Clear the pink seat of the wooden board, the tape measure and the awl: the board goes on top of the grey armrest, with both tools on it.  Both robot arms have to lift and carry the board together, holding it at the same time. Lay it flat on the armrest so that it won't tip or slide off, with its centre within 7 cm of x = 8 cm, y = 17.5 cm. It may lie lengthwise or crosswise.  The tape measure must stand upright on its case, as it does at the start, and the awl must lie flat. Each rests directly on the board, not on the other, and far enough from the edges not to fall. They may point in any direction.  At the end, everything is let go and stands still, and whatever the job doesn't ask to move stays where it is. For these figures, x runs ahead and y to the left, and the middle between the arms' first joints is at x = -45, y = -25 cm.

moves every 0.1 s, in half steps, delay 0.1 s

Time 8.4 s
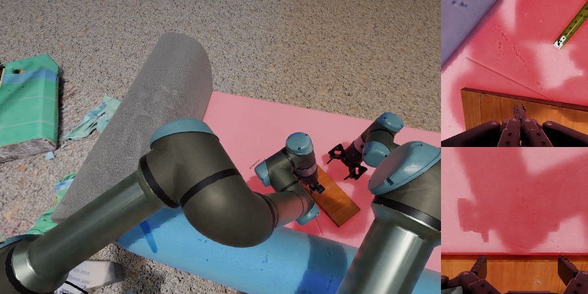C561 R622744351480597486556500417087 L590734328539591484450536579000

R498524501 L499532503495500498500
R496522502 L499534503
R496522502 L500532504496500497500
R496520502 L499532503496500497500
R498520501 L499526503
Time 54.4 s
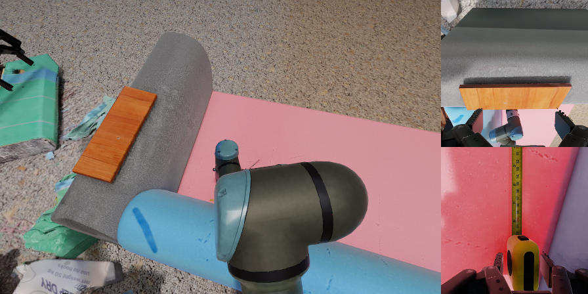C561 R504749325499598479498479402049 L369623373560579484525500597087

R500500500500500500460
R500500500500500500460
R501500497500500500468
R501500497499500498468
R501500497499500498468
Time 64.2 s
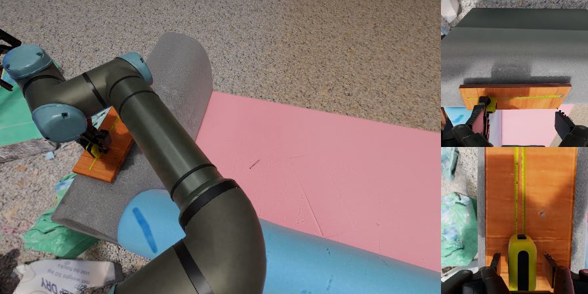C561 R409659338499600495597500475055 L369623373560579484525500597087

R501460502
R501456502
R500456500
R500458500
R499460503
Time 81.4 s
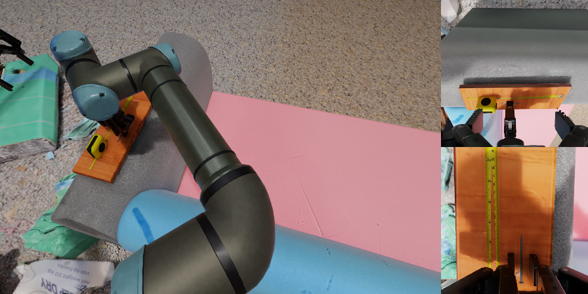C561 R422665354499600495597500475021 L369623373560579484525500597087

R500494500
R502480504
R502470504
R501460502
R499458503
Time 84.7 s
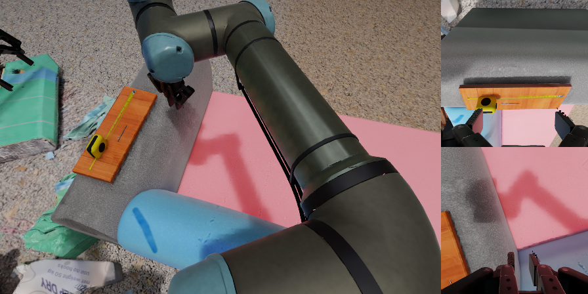C561 R469637360500600499583500444021 L369623373560579484525500597087

hold
hold
hold
hold
hold
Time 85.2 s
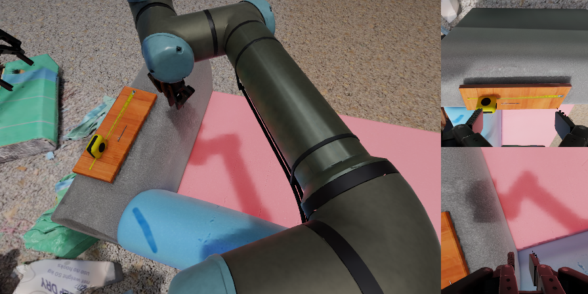C561 R469637360500600500583500444021 L369623373560579484525500597087

hold
hold
hold
hold
hold
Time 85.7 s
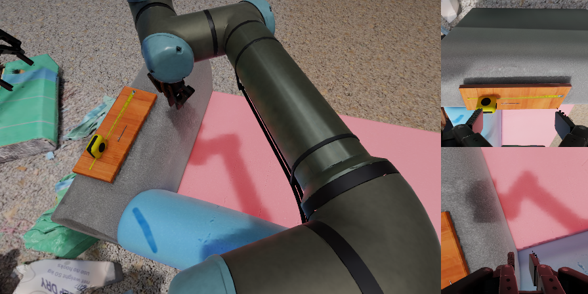C561 R469637360500600500583500444021 L369623373560579484525500597087

hold
hold
hold
hold
hold
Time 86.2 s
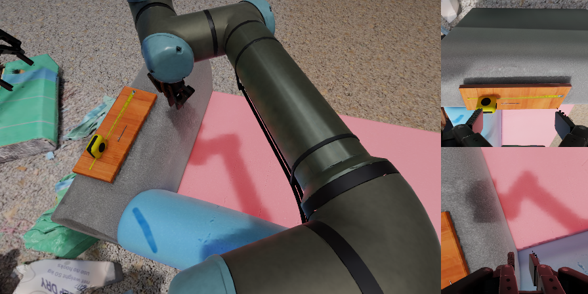C561 R469637360500600500583500444021 L369623373560579484525500597087

done
